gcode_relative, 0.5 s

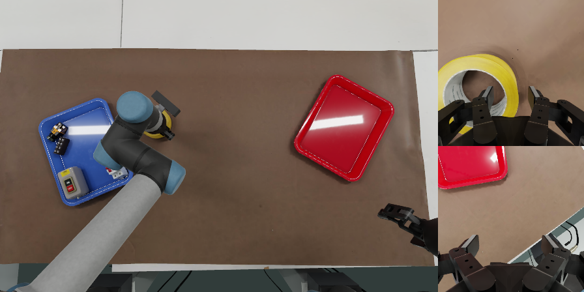R 328 -415 307, -2 0 -100, -65 -76 1, 85. L 615 198 45, 1 -1 -100, -65 -76 0, 48. Camera 445 -2 876, 13 0 -99, -1 -100 0

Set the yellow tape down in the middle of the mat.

T2 G91 G1 X0.0 Y-0.5 Z-12.6 A0.0 B0.0 C0.0 S48.3
